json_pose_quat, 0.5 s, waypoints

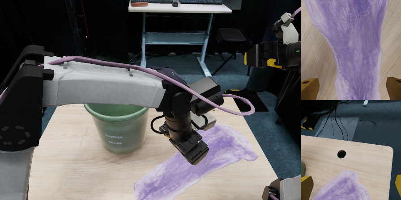R 345 -335 294, 72 36 -59, 29 -93 -22, 94. L 170 -105 118, 19 -26 -95, -83 -56 -2, 77. Camera -168 9 563, 77 -3 -63, -2 -100 2
{"right": {"position": [0.345, -0.335, 0.294], "rotation": [0.163, -0.889, -0.086, -0.420], "gripper": 0.094}, "left": {"position": [0.170, -0.105, 0.118], "rotation": [0.068, 0.870, -0.466, 0.147], "gripper": 0.077}}

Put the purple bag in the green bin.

{"right": {"position": [0.336, -0.362, 0.314], "rotation": [0.109, -0.901, -0.034, -0.419]}, "left": {"position": [0.191, -0.139, 0.089], "rotation": [0.080, 0.874, -0.451, 0.162], "gripper": 0.072}}
